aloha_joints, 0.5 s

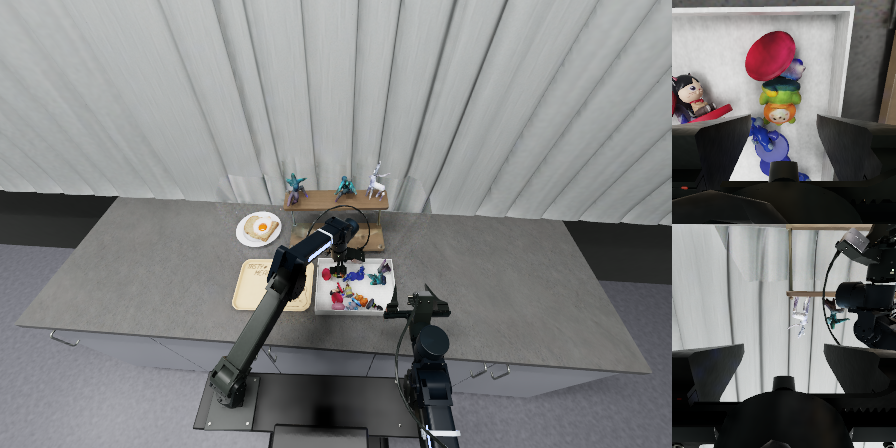R joints 1 4 3 -3 -1 0, 244 -236 276, 100 3 -6, -3 100 -1, 84. L joints -34 155 135 -68 -2 58, 438 -28 60, 1 0 -100, 100 -1 1, 55. Camera -107 -34 987, 63 2 -77, 2 -100 0
[-0.588, 2.701, 2.362, -1.179, -0.037, 1.019, 0.66, 0.025, 0.075, 0.051, -0.050, -0.022, 0.001, 1.00]

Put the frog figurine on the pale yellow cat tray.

[-0.588, 2.713, 2.347, -1.163, -0.034, 1.021, 0.68, 0.025, 0.075, 0.051, -0.050, -0.022, 0.001, 1.00]
